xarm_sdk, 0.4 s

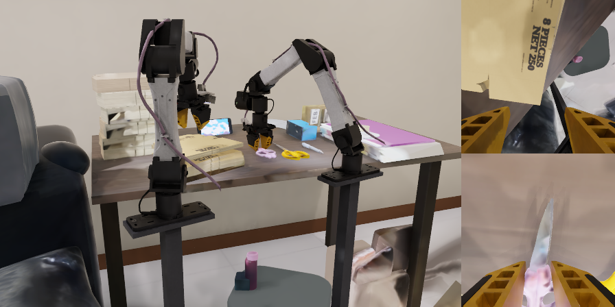R 351 -195 25, -1 0 -100, -9 -100 0, 26. L 236 133 173, 6 -15 -99, -91 -42 0, 58. Camera -859 632 433, 83 -48 -28, -50 -86 -1
right.set_servo_cartesian([350.9, -194.7, 25.0, 179.8, 0.5, -5.0])
right.set_gripper_position(236)
left.set_servo_cartesian([235.5, 132.9, 173.4, 179.8, -9.1, -65.0])
left.set_gripper_position(524)

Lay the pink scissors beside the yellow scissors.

right.set_servo_cartesian([351.8, -192.8, 15.1, 179.7, 0.6, -5.4])
right.set_gripper_position(0)
left.set_servo_cartesian([235.5, 132.9, 173.2, 179.8, -9.1, -64.9])
left.set_gripper_position(529)
